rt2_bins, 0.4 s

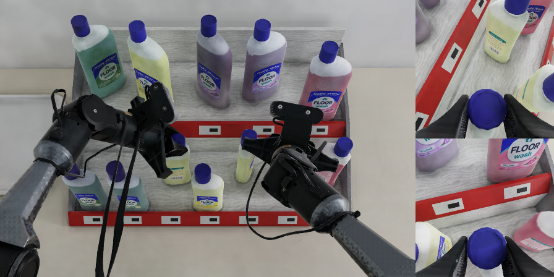R 413 -163 185, 61 -18 -77, -28 -96 1, 30. L 423 51 184, 21 -60 -77, -94 -35 2, 31. Camera 5 -6 967, 48 0 -88, -1 -100 0

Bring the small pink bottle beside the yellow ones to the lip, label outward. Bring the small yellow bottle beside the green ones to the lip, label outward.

0 121 130 129 128 127 175 255 126 131 129 126 128 183 255
